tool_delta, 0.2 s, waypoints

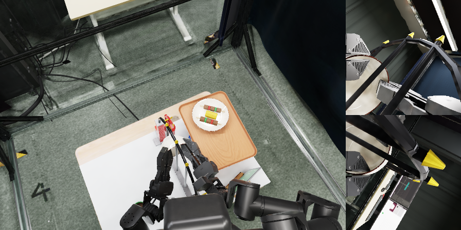R 27 1062 394, -53 7 84, 72 -49 49, 6. L -49 1053 355, 13 -41 90, 67 71 23, 8. Camera 1359, -2 90 44, 100 2 0

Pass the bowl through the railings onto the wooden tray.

R501501501500500500494 L500499499500500500520
